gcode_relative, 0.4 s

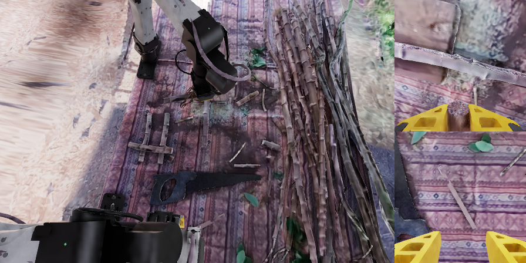R 238 -309 207, 48 -1 -88, 3 -100 2, 38. L 255 120 130, 5 5 -100, 33 -94 -3, 14. Camera 274 -247 729, -4 35 -93, 99 12 0

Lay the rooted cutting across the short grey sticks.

T1 G91 G1 X0.0 Y0.0 Z0.0 A0.0 B0.0 C0.0 S38.3
T2 G91 G1 X-43.2 Y-37.5 Z-3.3 A0.3 B-0.1 C-6.7 S0.0
